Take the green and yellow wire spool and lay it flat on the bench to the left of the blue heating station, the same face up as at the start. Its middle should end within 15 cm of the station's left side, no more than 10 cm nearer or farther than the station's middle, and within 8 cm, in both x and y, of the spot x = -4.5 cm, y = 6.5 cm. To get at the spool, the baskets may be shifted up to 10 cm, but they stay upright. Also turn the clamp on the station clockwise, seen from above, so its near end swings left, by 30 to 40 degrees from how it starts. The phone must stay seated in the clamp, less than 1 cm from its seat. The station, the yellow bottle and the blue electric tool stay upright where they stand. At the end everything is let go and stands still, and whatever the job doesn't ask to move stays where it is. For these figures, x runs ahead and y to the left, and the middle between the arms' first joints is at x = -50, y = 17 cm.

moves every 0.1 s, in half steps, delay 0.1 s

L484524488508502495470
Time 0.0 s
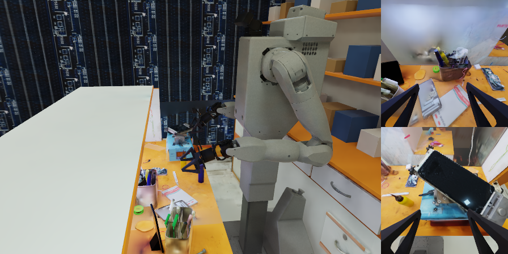C520 R502644626422562492489500599089e652623636 L493639502406534491490499599089e649632523

L468544476513506489470
L456556464516506486483
L465526476509504494500
L464528478509504494472
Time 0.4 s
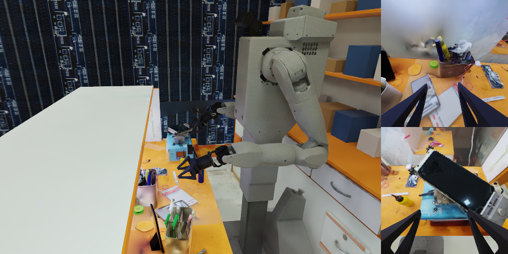C520 R502644626422562492489500599089e652623636 L488648499409541498492489599057e644634521

L458540477512506491471
L454558467516506486484
L463528473507504493500
L462524477509506494479
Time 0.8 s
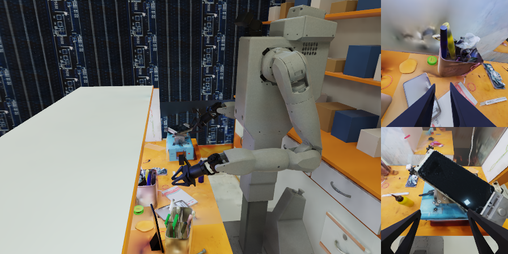C520 R502644626422562492489500599089e652623636 L480658494412547505494479598028e634637517

L455536477512506491478
L449556471516506486489
L460526473507504493505
L457520478509504494505
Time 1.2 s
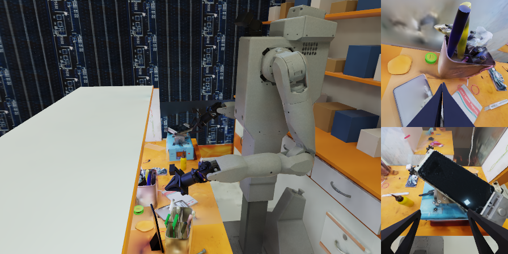C520 R502644626422562492489500599089e652623636 L474666493415552514497470595001e625639514

L450532481513506489505
L449550476516506486505e432502449
L456522476509504494505e450498451
L462512477502504497505
